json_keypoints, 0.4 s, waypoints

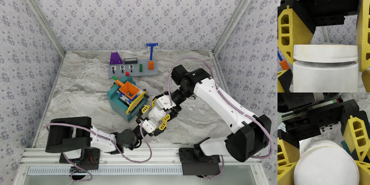R 155 -90 219, -31 66 -69, 84 53 13, 62. L 153 -81 193, 72 -69 6, -67 -71 -23, 85. Camera -112 -3 855, 50 1 -86, 0 -100 -1
{"right": {"points": [192.1, -169.3, 301.2, 120.7, -112.2, 213.3, 189.5, -68.7, 224.1]}, "left": {"points": [67.4, 2.6, 186.0, 118.3, -118.1, 181.5, 188.6, -43.2, 205.2]}}

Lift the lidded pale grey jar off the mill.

{"right": {"points": [192.1, -169.4, 301.2, 138.3, -101.2, 216.0, 172.1, -79.9, 221.2]}, "left": {"points": [67.3, 2.8, 183.7, 118.0, -118.0, 175.9, 188.9, -43.4, 201.1]}}
